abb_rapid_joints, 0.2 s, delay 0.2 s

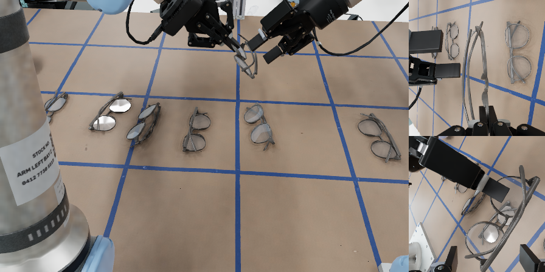R joints 92 -81 111 -110 -43 -38, 464 -29 201, -15 73 -66, 51 -52 -69, 70. L joints -92 -104 -112 -49 43 -190, 524 23 183, 2 -74 -67, -10 67 -74, 4. Camera -134 47 572, 69 4 -72, 6 -100 1
T_ROB_R: MoveAbsJ [91.6,-80.9,110.9,-110.2,-42.5,-37.7], vmax, fine, tool0;
T_ROB_R: g_MoveTo 70.5;
T_ROB_L: MoveAbsJ [-92.1,-104.1,-112.3,-49.2,42.8,-189.9], vmax, fine, tool0;
T_ROB_L: g_MoveTo 4.2;

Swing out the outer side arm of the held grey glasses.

T_ROB_R: MoveAbsJ [89.7,-76.5,104.5,-107.3,-43.0,-12.2], vmax, fine, tool0;
T_ROB_R: g_MoveTo 20.9;
T_ROB_L: MoveAbsJ [-92.1,-104.1,-112.2,-49.2,42.9,-189.9], vmax, fine, tool0;
T_ROB_L: g_MoveTo 0.1;
